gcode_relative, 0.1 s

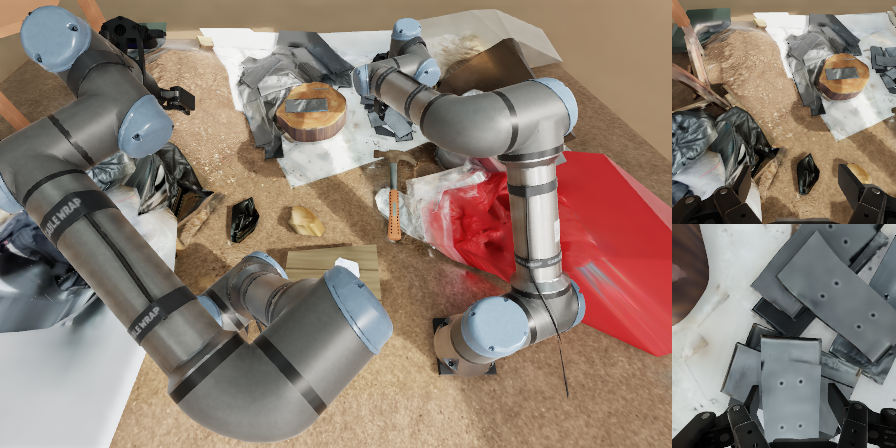R 754 -173 31, 0 -1 -100, 56 -83 1, 72. L 380 360 416, 48 -3 -88, -2 -100 2, 88. Camera -194 39 1002, 48 -2 -88, -1 -100 2

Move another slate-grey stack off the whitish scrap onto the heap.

T1 G91 G1 X-0.5 Y0.6 Z-2.0 A0.0 B-0.1 C0.0 S71.9
